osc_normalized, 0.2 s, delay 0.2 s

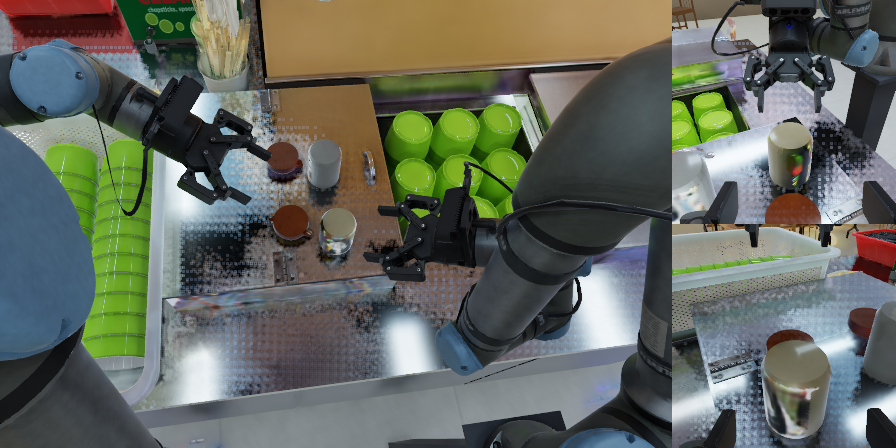R 391 -127 169, 38 81 -44, 91 -42 0, 85. L 472 52 238, -38 -82 -43, -91 42 1, 81. Camera 91 22 855, 42 -12 -90, -13 -99 7

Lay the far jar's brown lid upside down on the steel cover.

[0.000, 0.000, 0.000, 0.000, 0.000, 0.000, -0.94, -0.004, 0.000, -0.007, -0.001, 0.006, 0.001, -0.88]
